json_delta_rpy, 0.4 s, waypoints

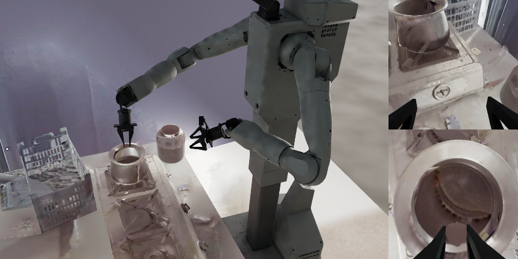R 732 -21 321, 9 44 -89, 99 -11 4, 22. L 434 15 292, 85 -31 -42, -34 -94 0, 74. Base. Head 0 54. Camera 892 1452 1393, -26 -78 -56, -95 31 0

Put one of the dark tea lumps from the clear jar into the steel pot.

{"right": {"position": {"x": 14.0, "y": 36.9, "z": -38.5}, "rotation": {"roll": 0.5, "pitch": -0.7, "yaw": -0.1}, "grip": 0.19}, "left": {"position": {"x": -0.1, "y": 0.3, "z": -0.1}, "rotation": {"roll": 0.0, "pitch": 0.0, "yaw": -0.1}}}
